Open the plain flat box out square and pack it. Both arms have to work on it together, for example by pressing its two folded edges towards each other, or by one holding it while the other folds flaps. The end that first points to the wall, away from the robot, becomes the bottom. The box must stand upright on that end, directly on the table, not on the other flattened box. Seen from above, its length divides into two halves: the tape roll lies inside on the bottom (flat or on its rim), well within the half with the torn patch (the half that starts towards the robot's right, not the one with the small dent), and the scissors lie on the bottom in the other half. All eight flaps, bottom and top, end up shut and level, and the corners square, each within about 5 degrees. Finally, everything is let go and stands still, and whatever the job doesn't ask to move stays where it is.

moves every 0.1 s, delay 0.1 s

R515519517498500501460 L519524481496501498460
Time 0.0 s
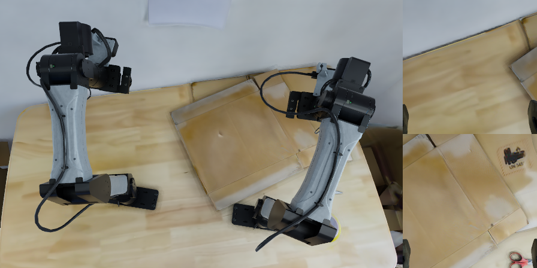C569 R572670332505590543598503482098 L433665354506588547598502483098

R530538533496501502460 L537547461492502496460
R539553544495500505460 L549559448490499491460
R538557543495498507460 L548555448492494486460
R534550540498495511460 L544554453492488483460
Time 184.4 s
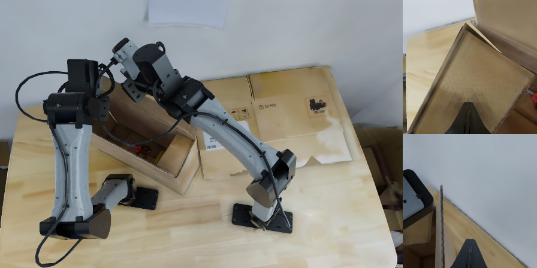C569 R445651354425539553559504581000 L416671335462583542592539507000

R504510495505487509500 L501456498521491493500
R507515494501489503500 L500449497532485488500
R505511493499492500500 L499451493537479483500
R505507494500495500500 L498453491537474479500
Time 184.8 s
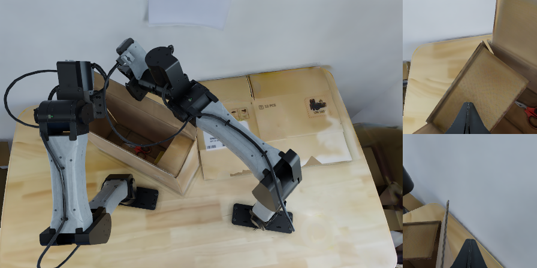C569 R444652354417529547550505586000 L416659334462572558592529525000

R505505497500496499500 L495469489534471475500
R506507499499496499500 L490480488532468472500
R503508504499495498500 L480494481527466470500
R500509508499493498500 L473503477523466469500
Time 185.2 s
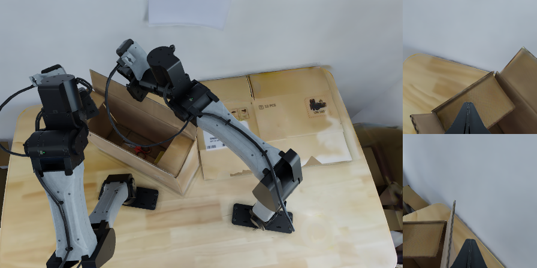C569 R444652354414528544547505588000 L412651328456558569581494558000

R495510513500490498500 L472506476521468468500
R491514516499487498500 L475506479520472467500
R488517516499483498500 L480507486520476466500
R487517514499480500500 L484507492521479466500
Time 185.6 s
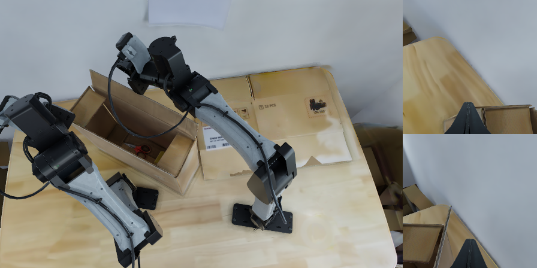C569 R441653359411527535538505592000 L399654315442560555540462584000

R486516509500477502500 L491506501521480465500
R485515505500475503500 L495502504522478467500
R478521501501473507500 L510513506524476468500
R473527499501472510500 L521528504524472467500
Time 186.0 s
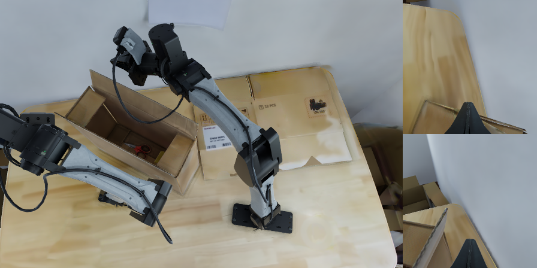C569 R435656364404522516517504598000 L396660315451570552502441581000

R471537494499473508500 L534546506523475464500
R471542492496474505500 L540551508523479465500
R483529492496482502500 L529532508518486475500
R493515493496489501500 L515513507512491484500
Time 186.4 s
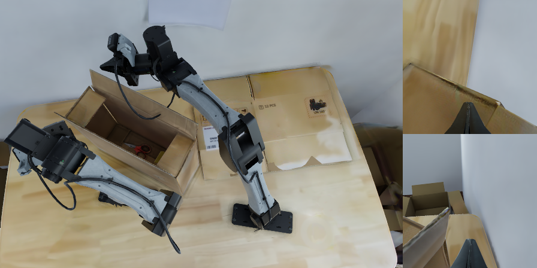C569 R425667364401514493494504600000 L407676315461573556465432565000

R500502494498494501500 L506500507508496492500
R501499496498496501500 L505498506505498495500
R501503498498497500500 L505498505504500496500
R501503499498498499500 L503498504503500497500
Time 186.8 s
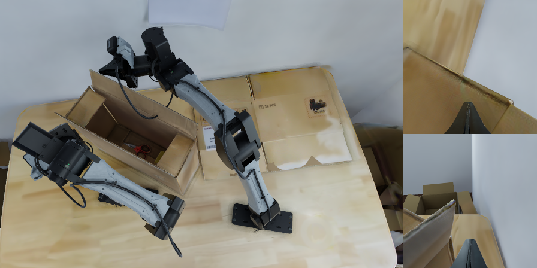C569 R425667362401512489489504599000 L408676316463572558459431560000

R500503500 L502498503
R500505501 L501498502
R500508501
R499508502
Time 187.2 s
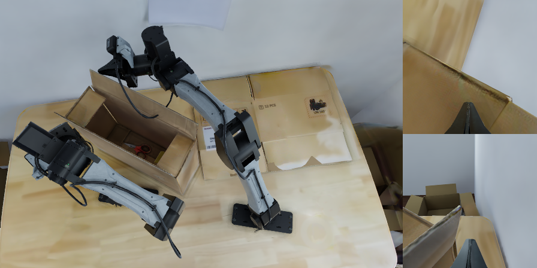C569 R425666362402512487488504599000 L408676317464572559458431558000

R499506501
R500503501
hold
hold
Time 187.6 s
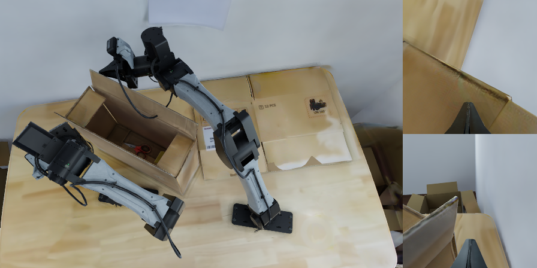C569 R424668362402513487488506599000 L408676317464572560458431558000

hold
R510484497504505495500
R519469495508509488500
R525454490513515486500
R526434487521519488500
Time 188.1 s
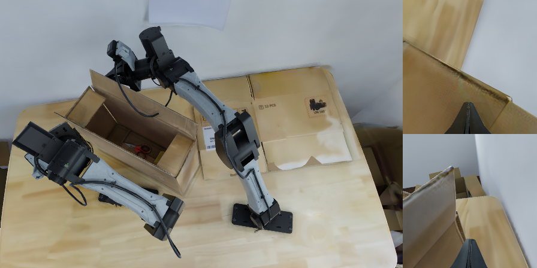C569 R429672360405530490495517598000 L408676317464572560457431558000

R523436474517523488500
R515449462510526488500
R507471456504528488500
R505492458497531488500
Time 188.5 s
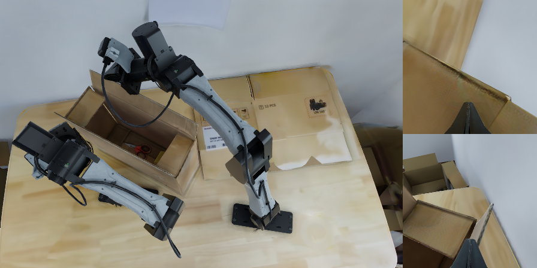C569 R432653346410541511514504599000 L408676317464572560458431558000

R501518469496531490500
R499533477496530492500
R499544492498525495500
R501547502499522497500
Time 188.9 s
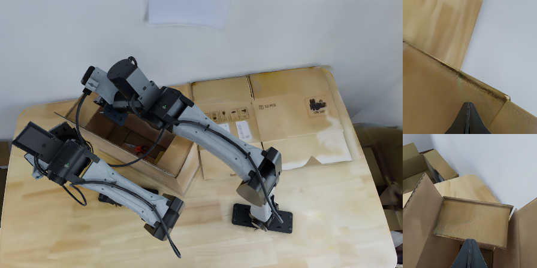C569 R428662332418551527534506594000 L408675317464572560458431558000

R502548508500516498500
R503547509501512499500
R504528506501508500500
R506514501500505499500
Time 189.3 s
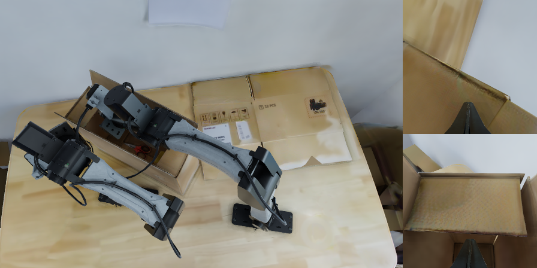C569 R427678334423552535544505589000 L408675317464572560458430558000

R506502501501504500500
R506500501501503500500
R505500500501503500500
R505500500
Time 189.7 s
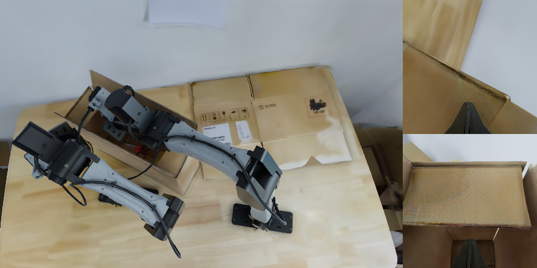C569 R427679335423553536546505589000 L408675317464572560458430558000

R505499500
R504496500
R503494500
R502493499
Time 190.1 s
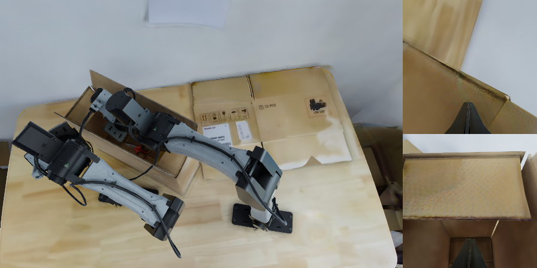C569 R428680335424553538548504588000 L408675317464572560458430558000

R501495499
hold
hold
hold
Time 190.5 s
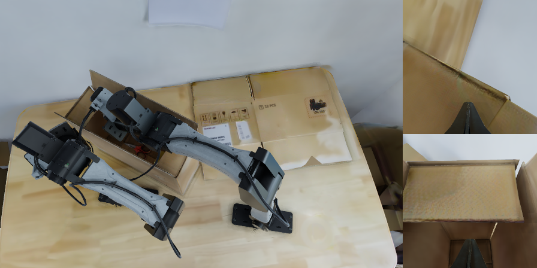C569 R428678334424552539548504588000 L408675317464572560458430558000

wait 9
R494504501
R489507503
R484507506
R480505510
R483495509
R489487506
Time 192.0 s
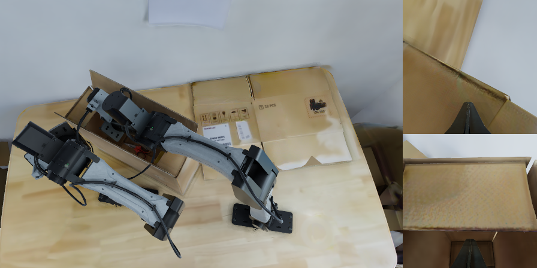C569 R424681336424553538547504588000 L408675317464572560458430558000

R494483504
R495483504
R499485502
R502484500
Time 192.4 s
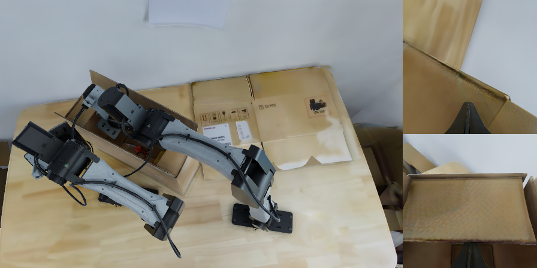C569 R424677335424553538547504588000 L408675317464572560458430558000

R512473496
R522458492
R524437495503497505500
R523421500504495508500
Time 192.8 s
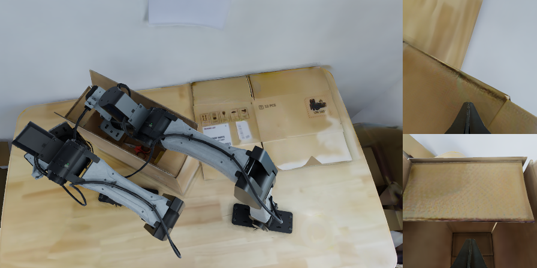C569 R429674333427559536547504588000 L408675317464572560458430558000

R522426515505490510500
R523441528505486509500
R518464538507479509500
R508480541509473510500
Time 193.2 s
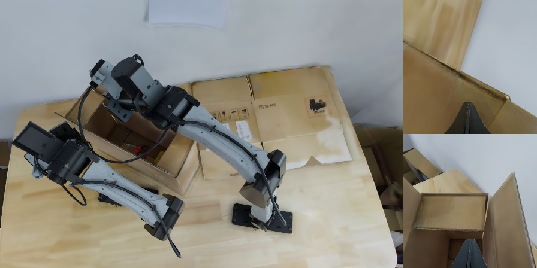C569 R438652342420549534541505591000 L408675317464572560458430558000

R495503540510468510500
R487512538511465512500
R482515524512464515500
R480515512512465518500
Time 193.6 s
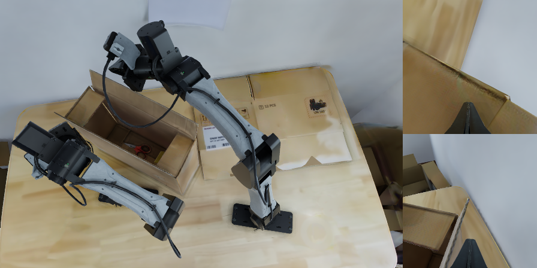C569 R436655360408536516517500599000 L408675317464572560458430558000

R478525500510468519500
R477543495505471517500
R485548495498479508500
R494542497493487500500
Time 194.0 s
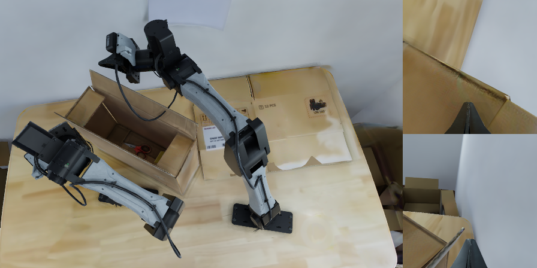C569 R427660361401513493491485598000 L408675317464572560458430558000

R501522498494493499500
R503507500498496500500
R503508502497498499500
R503508503497499499500
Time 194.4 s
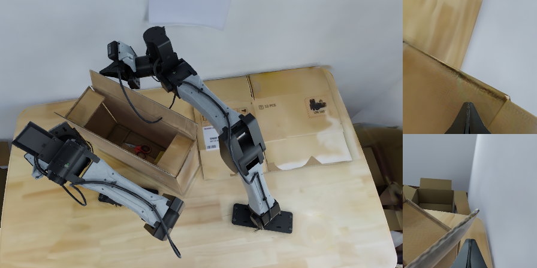C569 R427663359402513487486488598000 L408675317464572560458430558000

R502508504
R501508503
R500508502
R499508502
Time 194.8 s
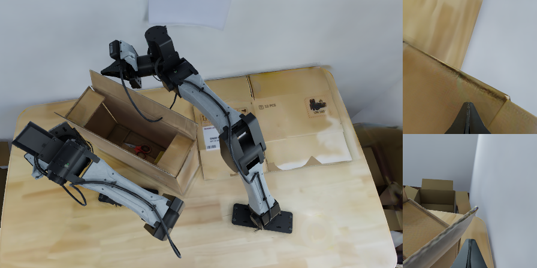C569 R428663360402513487485489598000 L408675317464572560458430558000

R499506502
R500504501
hold
hold
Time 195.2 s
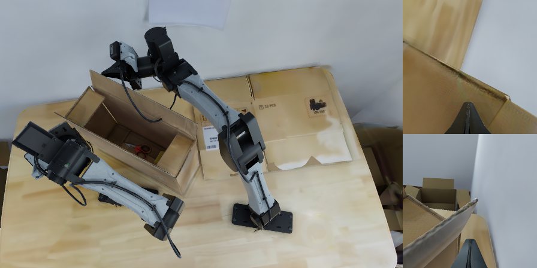C569 R427666360402514486485491598000 L408675317464572560458430558000

R500498500
R500497500
R500498500
R500498500
R500498500
R500498500
R500498500
R500498500
R500498500
R500498500
R500498500
R499498498498499500500 L504500505503501493500
R498497497495498500500 L508500510506502486500
R496496493492497500500 L510500512509503479500
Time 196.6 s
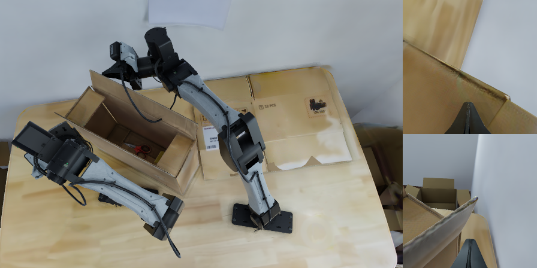C569 R427666360402514486485492599000 L409676318468573560455432558000

R494495489490495500500 L509498513512503477500
R490493482490495501500 L508495511511504484500
R487490477491495501500 L507493510510505491500
R484493472494495499500 L507492507508504497500
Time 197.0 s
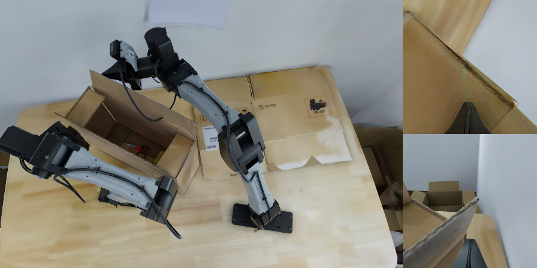C569 R426665358402513484484502599000 L410677320483574565442439554000

R483495468496496497500 L505494505505503499500
R484499468499500490500 L504496504504502499500
R485499468503503485500 L504496503503502499500
R485492470510508482500 L503497503503502499500
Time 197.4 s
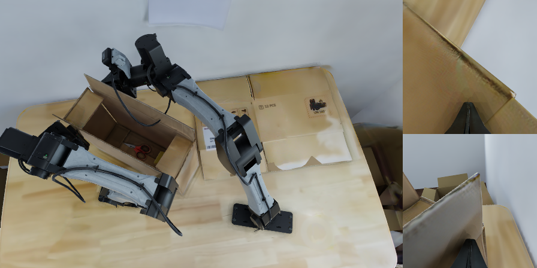C569 R424674352405526483488518598000 L410676320484573567442438553000

R483485470515511481500 L504497503503502499500
R483487470514511483500 L504497503503502499500
R483489470511510487500 L504497504503502498500
R483487471508504494500 L505497504503502498500
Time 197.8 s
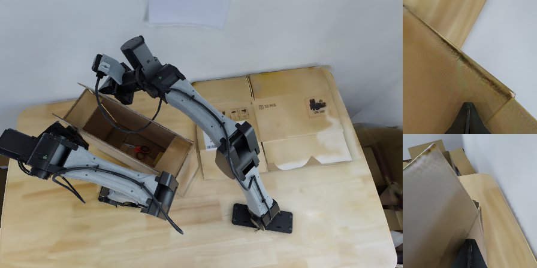C569 R424675351413549503509509599000 L409676319483573566442438553000

R484486471505499498500 L505497505504502498500
R485486471502495501500 L505497505504502498500
R485487470500493502500 L506497504503502498500
R485486469500492503500 L505498504503502499500
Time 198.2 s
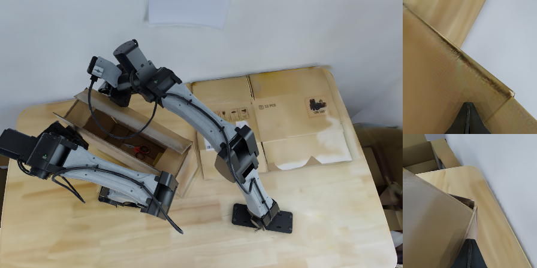C569 R424675352415552511516504599000 L410676320484572567442438553000

R484486468499492503500 L503498503
R484486467499491503500 L503499502
R484486466499491503500 L503499502
R484485466499490503500 L502499501
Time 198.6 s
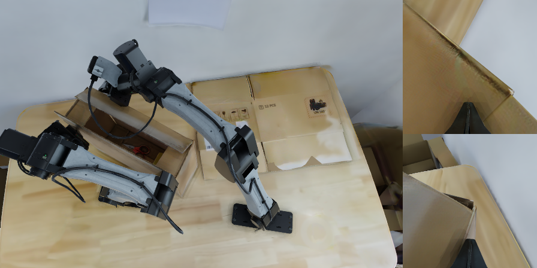C569 R425675353416553512517504598000 L410675320484571568442437552000

R484485466499490504500 L502500501
R483485465499490504500
R483485465499490504500
R484485466499490504500
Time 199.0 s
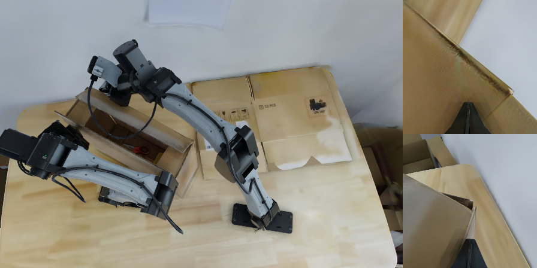C569 R425675353416553513518503598000 L410675320485571568442437552000

R484485466499490504500
R484485466499489504500
R485490466499489504500
R486493465499489504500
R486497465498489504500
R487500464498489503500
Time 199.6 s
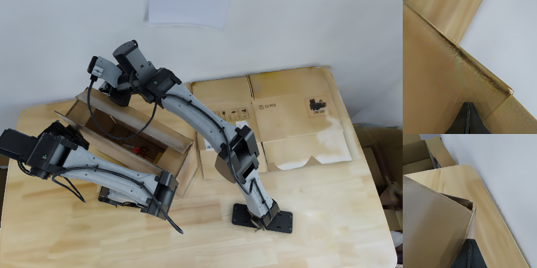C569 R425675353416552514518503598000 L410675320485571568442437552000

R489500463497489503500 L501500501
R491500462497489502500 L500500502
R492500462497488501500 L499500502
R493500461496488501500 L498500503
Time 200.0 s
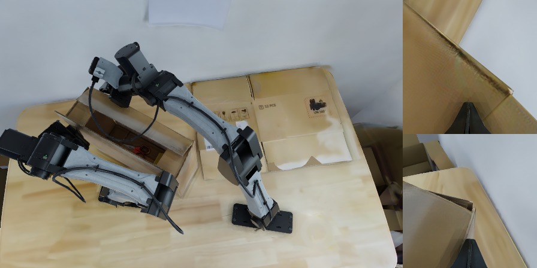C569 R425675353415551516520502598000 L410675320485571569442437552000

R491500461496488501500 L497500502
R490500462496487502500 L497500502
R489500463496487502500 L497500502
R488500463496487502500 L497500502
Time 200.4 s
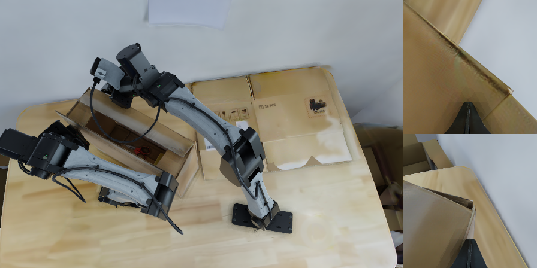C569 R426675352416551517520501598000 L411675320485571569442437552000

R488500463496487502500 L497500502
R488500463496487502500 L497500502
R488500463496487501500 L497500502
R488500463496487501500 L497500502
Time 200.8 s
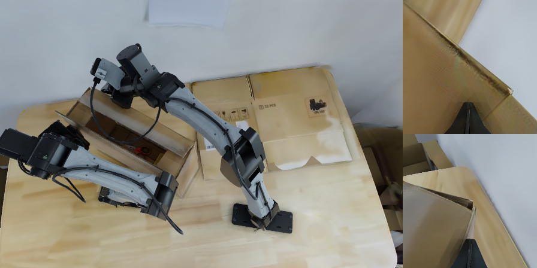C569 R426675352415551517520501598000 L411675320485571569442437552000

R488500463496487501500 L497500502
R488500463496487501500 L497500502
R490499470496489501500 L497500502
R493498476497491501500 L497500502
R495497483498493501500 L497500502
R497497489499495501500 L497500502
R499496495499497500500 L497500502
R501496501500500500500 L497501502
R500496504502493504500 L497501501
R499496506503486507500 L496502499
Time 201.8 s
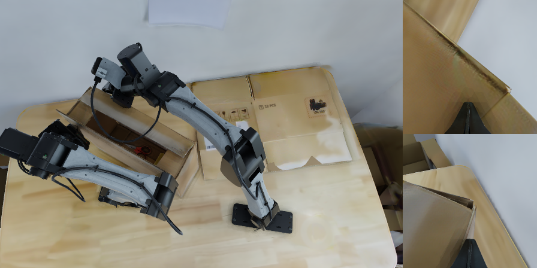C569 R427674353416551517521501598000 L411674322486570571443436552000

R498499505504480510500 L495497490494493509500
R497502505505477511500 L494493482490488519500
R497504502506476511500 L494480479489487520500
R497505500506476511500 L492470477490485517500
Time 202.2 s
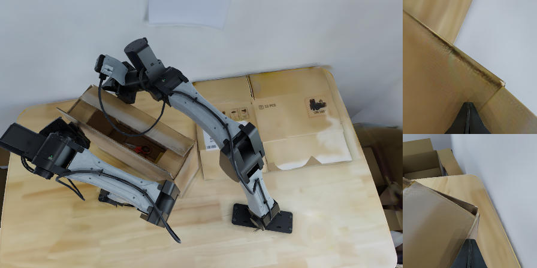C569 R426675354409542502503501600000 L413671321477568570451430552000

R494505498507476512500 L490471482491486510500
R492505497508476512500 L490480485491488505500
R495503497506483509500 L488493487492488502500
R498500499505489507500 L486499487493489503500
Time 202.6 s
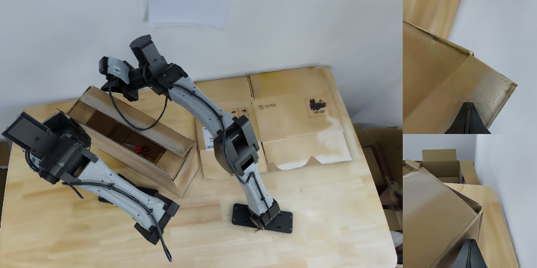C569 R423678355407534485483497599000 L414661320471567568454428552000

R500495499504494505500 L488503487493490503500
R501495501503496504500 L489502488493492504500
R501497502503497503500 L489502489494492503500
R501498503503497502500 L489503489494493503500
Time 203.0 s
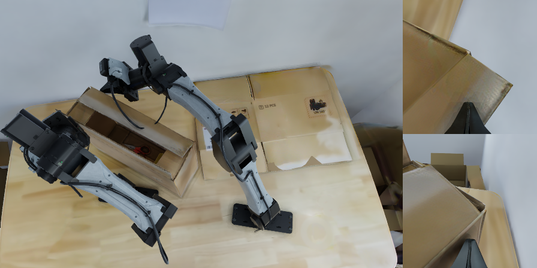C569 R423677353407531482479495598000 L413661320469568566453428551000

R501499504503498502500 L490503490494493503500
R501499503 L491503491495495503500
R501500503 L492502493496495503500
R501500504 L496501495497497502500
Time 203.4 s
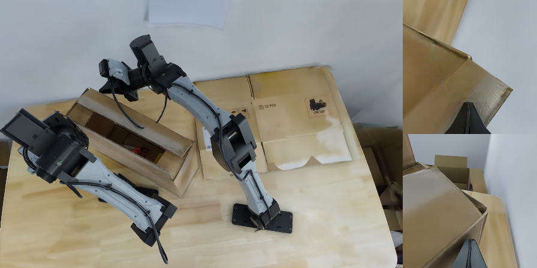C569 R423677353407530479476493597000 L412662318466570563451430552000

R501500504 L497501497
R501500504
R501500504
R501500503
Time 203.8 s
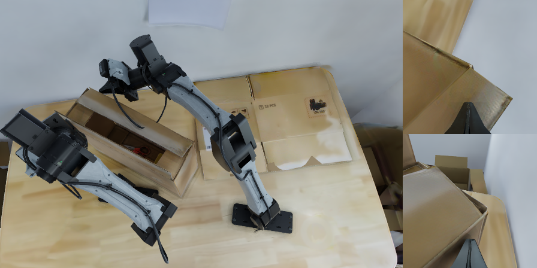C569 R423677353407529479476493597000 L410662317463571560451430552000

R501500503 L502500501
hold
hold
hold
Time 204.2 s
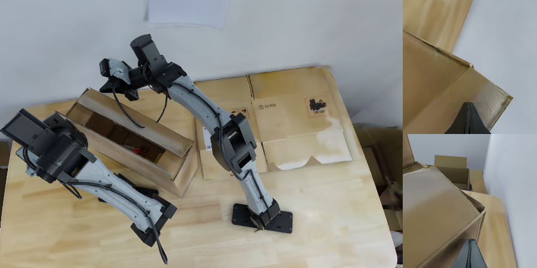C569 R423677353407529480476492597000 L411662317464571561451430552000

hold
R499500499 L503498502
R498500498 L505496503501501500500
R498501498 L506496507501503500500
R499501498 L505496511501504501500
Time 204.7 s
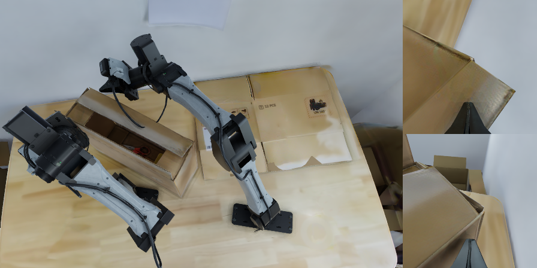C569 R423677354406529480477491597000 L413662318467571562453431554000

R499501497 L505499515501507501500
R499501497 L505503517500508500500
R499501496 L506509518500508500500
R499501496 L506514517499507499500
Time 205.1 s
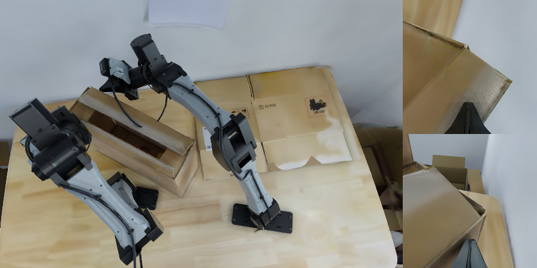C569 R423677354406529481477491597000 L415660323471569567461428557000

R499501497 L504515511498503498500
R500501497 L502516507
R500501498 L501516506
R500501498 L500517504
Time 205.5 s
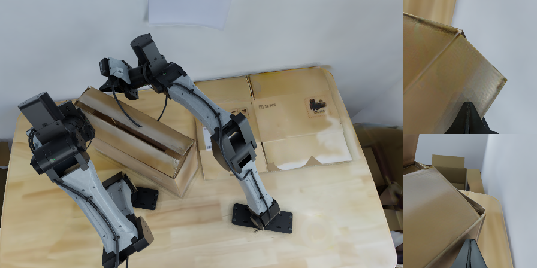C569 R423677354406529481477491597000 L417663327476569568463429560000

R500501498 L500515503
L499512502
R500499498 L499513502
R500497499 L499514501
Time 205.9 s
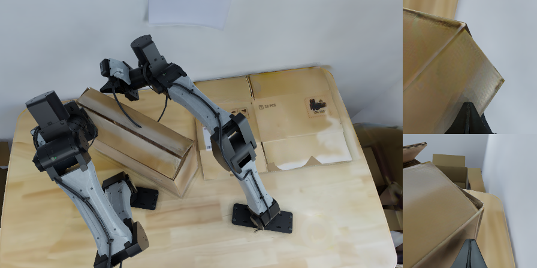C569 R423678354407530481478493597000 L417665328475569568462429559000

R500496499 L499515501
R501496499 L499512500
R501496499 L499510499
R501496499 L499509499
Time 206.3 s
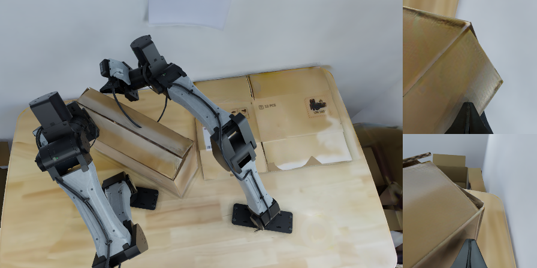C569 R423678354407530481477493597000 L418667328475569568462429559000

R501496499 L499509499
R501496499 L499509499
R501496499 L499507500
R500497499 L499504500
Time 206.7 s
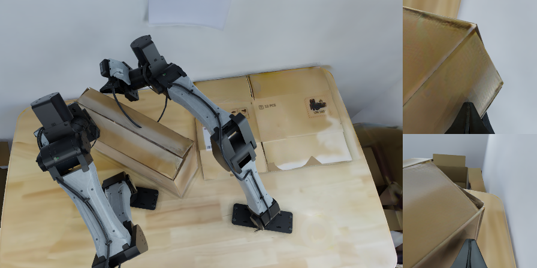C569 R423678354407530481478493597000 L418669328475570567461430560000

L499502500
hold
hold
hold
